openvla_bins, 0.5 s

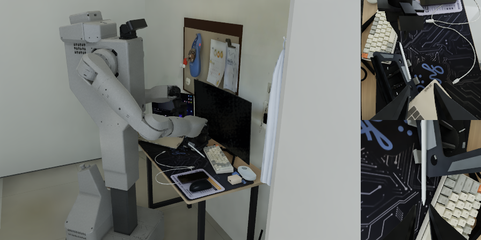R 126 174 2049, 1 66 75, 79 -47 40, 19. L 11 15 2123, 21 94 -27, -94 12 -33, 35. Camera 936, 0 -94 -34

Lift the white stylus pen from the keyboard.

130 131 134 129 128 128 57 128 128 128 128 128 128 102
